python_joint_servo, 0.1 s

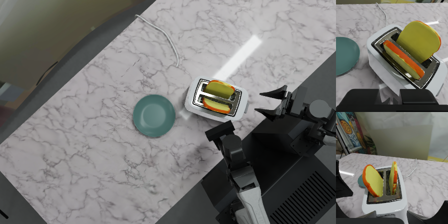R joints 17 44 37 -8 -9 4, 280 -106 219, 87 43 -24, 42 -90 -12, 57. L joints -26 73 63 -33 2 -12, 304 61 181, 65 -34 -68, -31 -93 17, 5. Camera 433 193 1320, 5 -3 -100, -70 -72 -1
right.servo_j([0.299, 0.761, 0.641, -0.131, -0.163, 0.078])
right.gripper.move(0.057)
left.servo_j([-0.453, 1.274, 1.100, -0.570, 0.027, -0.212])
left.gripper.move(0.005)

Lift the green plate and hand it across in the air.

right.servo_j([0.218, 0.956, 0.842, -0.310, -0.263, 0.148])
right.gripper.move(0.054)
left.servo_j([-0.300, 1.256, 1.070, -0.441, 0.163, -0.283])
left.gripper.move(0.007)
